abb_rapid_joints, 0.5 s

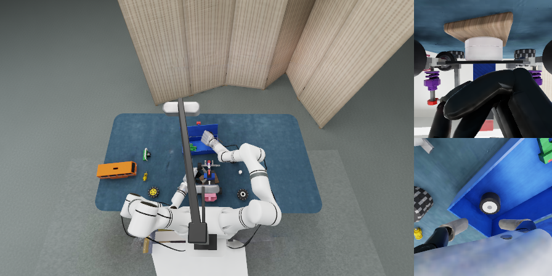R joints 86 -96 1 -65 -13 31 -85, 523 -45 88, 18 -30 -94, 65 75 -12, 46, tips -3 88 132, -15 128 153, -14 79 81, -30 80 71, -46 83 61. L joints -22 -116 -1 -87 72 66 8, 283 2 79, 1 -95 -31, 100 1 0, 30, tips 0 91 124, 20 120 148, 18 80 81, 34 81 71, 54 79 71. Camera -100 -13 1288, 48 0 -88, -2 -100 -1
T_ROB_R: MoveAbsJ [86.5,-96.1,1.5,-65.4,-13.0,31.4,-85.1], vmax, fine, tool0;
T_ROB_R: g_MoveTo 46.5;
T_ROB_R: Set_thumb [-2.7,87.9,132.4];
T_ROB_R: Set_index [-15.4,127.7,153.0];
T_ROB_R: Set_middle [-13.9,79.3,80.9];
T_ROB_R: Set_ring [-30.3,79.7,70.6];
T_ROB_R: Set_little [-45.9,83.0,61.1];
T_ROB_L: MoveAbsJ [-21.8,-115.9,-1.2,-86.5,72.0,66.5,8.0], vmax, fine, tool0;
T_ROB_L: g_MoveTo 29.6;
T_ROB_L: Set_thumb [-0.2,90.7,123.6];
T_ROB_L: Set_index [20.4,119.7,147.7];
T_ROB_L: Set_middle [17.9,79.8,81.4];
T_ROB_L: Set_ring [33.5,80.8,70.6];
T_ROB_L: Set_little [54.4,79.4,70.9];

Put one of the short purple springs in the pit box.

T_ROB_R: MoveAbsJ [78.1,-89.2,7.1,-85.6,-14.6,42.7,-77.3], vmax, fine, tool0;
T_ROB_R: g_MoveTo 36.9;
T_ROB_R: Set_thumb [-2.4,89.6,130.4];
T_ROB_R: Set_index [-15.7,124.2,152.4];
T_ROB_R: Set_little [-45.9,82.9,61.1];
T_ROB_L: MoveAbsJ [-21.8,-115.6,-1.5,-86.8,71.5,66.4,8.4], vmax, fine, tool0;
T_ROB_L: g_MoveTo 0.0;
T_ROB_L: Set_thumb [0.0,90.4,124.0];
T_ROB_L: Set_index [20.4,118.9,147.4];
